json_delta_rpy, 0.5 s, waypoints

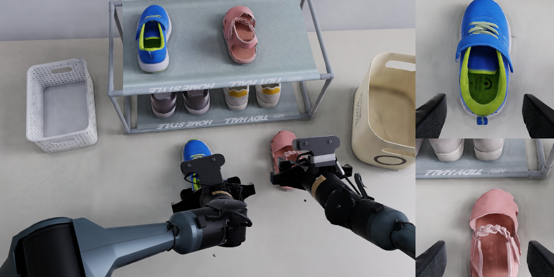R 308 -185 106, 67 15 -72, 13 -99 -8, 69. L 249 8 92, 51 14 -85, 25 -97 0, 70. Camera 9 8 855, 43 0 -90, 0 -100 0

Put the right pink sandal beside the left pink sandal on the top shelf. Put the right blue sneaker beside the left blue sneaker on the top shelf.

{"right": {"position": {"x": -27.8, "y": -3.7, "z": -31.0}, "rotation": {"roll": -4.8, "pitch": 0.9, "yaw": -3.9}, "grip": 0.71}, "left": {"position": {"x": -4.2, "y": -2.5, "z": -6.3}, "rotation": {"roll": 0.3, "pitch": -0.1, "yaw": 0.0}, "grip": 0.72}}
